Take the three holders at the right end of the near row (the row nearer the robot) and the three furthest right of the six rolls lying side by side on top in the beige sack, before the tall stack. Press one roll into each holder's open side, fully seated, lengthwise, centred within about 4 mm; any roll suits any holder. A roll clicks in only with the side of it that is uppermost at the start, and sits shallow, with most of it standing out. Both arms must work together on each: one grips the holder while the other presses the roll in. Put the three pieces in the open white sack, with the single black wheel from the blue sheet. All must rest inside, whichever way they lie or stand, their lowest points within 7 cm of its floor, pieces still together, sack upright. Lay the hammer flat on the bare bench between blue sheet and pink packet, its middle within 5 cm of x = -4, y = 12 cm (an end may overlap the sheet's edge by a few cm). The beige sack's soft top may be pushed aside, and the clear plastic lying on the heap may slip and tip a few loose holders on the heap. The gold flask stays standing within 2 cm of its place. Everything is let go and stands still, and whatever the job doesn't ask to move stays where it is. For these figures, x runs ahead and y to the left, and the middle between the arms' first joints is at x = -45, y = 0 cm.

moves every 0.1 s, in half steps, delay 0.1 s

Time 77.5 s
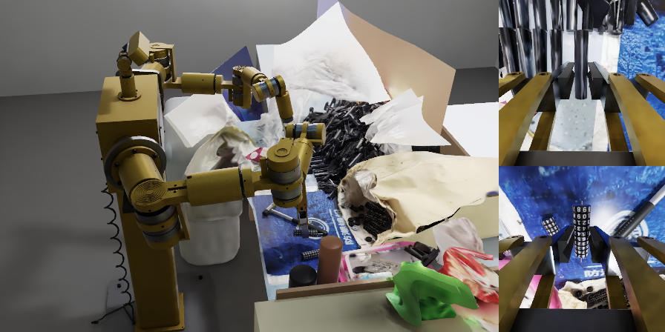C535 R545790573515599503505497600021e521697503 L547792661523597499514496401019e494718719

R482378544547508508490 L454404446447494502490
R480376550553508511490 L449406439441492501490
R478376550553508511490 L449408441439492503490
R478380546551508510490 L452412446441492503490
R478378548553508511490e485532426 L458412450439492503490
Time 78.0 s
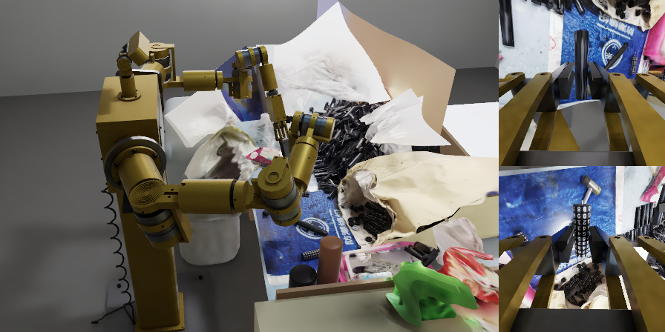C535 R537758588508589545512454588021e517695482 L534766643523585453520449417019e493724740

R476380547553508511490e484540432 L461414457441492503490
R474382549553508513490 L468416466441492505490
R476386545551508512490 L475420471441492505490
R476390543551508510490 L482424480443492505490
R474390543551506510490 L486422484441492505490
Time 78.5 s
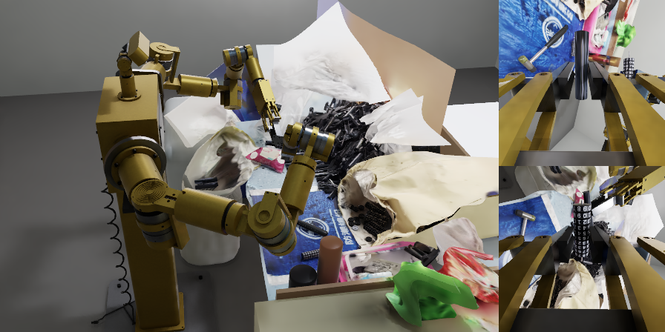C535 R530725603504556583524419554021e513702467 L525741631526547416526413459019e483745754

R479424540535504508490 L491424489441492505490
R485450540525504507490 L493426491441492505490
R486478547516502504490 L497432494445492507490
R490502549506500503490 L493432491447494506490
R489508543 L493452491461496505490
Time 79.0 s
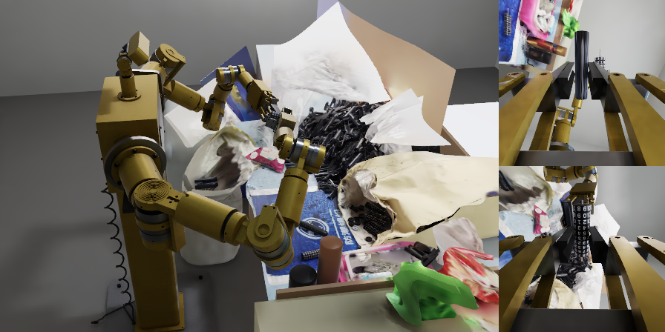C535 R525708616505532595531409529021e513708464 L525715629534493406530406518019e465770754

R489508537 L495474493475500505490
R493504521 L497488496488500501490
R495502507 Le494510487
hold
hold
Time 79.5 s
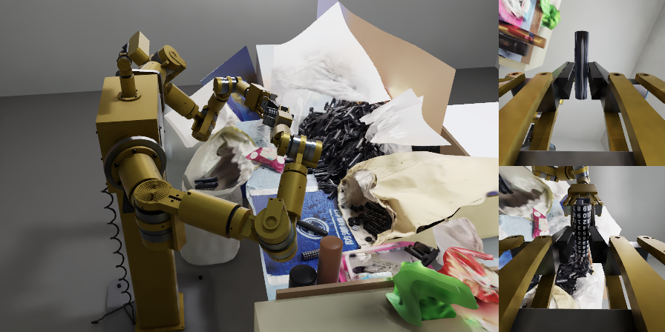C535 R524710620504532595531409529021e515708469 L524712628534483408531409529019e459779748

hold
R506500503
R511500505
R505500505
hold
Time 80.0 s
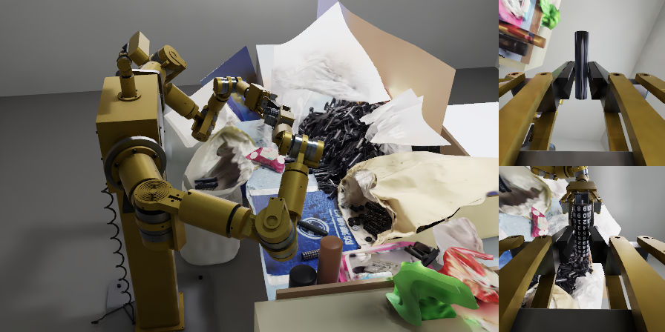C535 R526710621505532595531409529021e515708470 L524712628534483408531409529019e459779748

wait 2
R500500502
R500502504
R500502504
R499502506
R499502506
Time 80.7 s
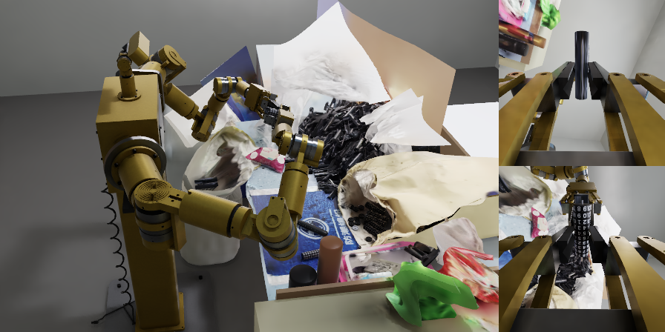C535 R525710622504532595531409529021e515708470 L524712628534483408531409529019e459779748

R500502504
R500500504
R499500506
R499500506
R499502506
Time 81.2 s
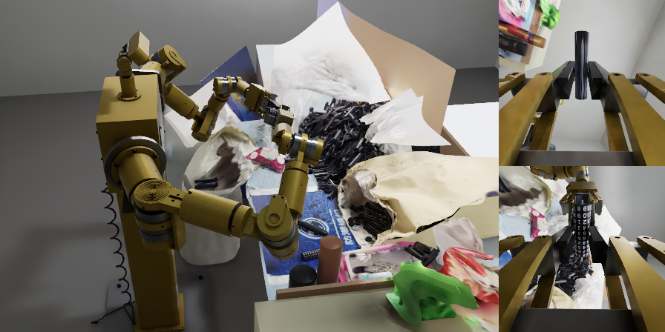C535 R525710623504532595531409529021e516708471 L524711628534482408530409529019e459779748

R500502504
R500502504
R499500506
R497500506
R497502506
